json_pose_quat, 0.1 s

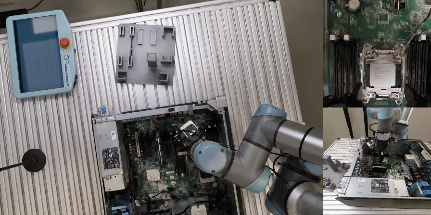R 324 -64 45, 0 0 -100, 100 -6 0, 68. Camera 424 -163 1088, -1 -6 -100, -98 19 0
{"arm": {"position": [0.324, -0.064, 0.045], "rotation": [0.002, 0.726, 0.687, 0.001], "gripper": 0.068}}

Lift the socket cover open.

{"arm": {"position": [0.324, -0.064, 0.037]}}
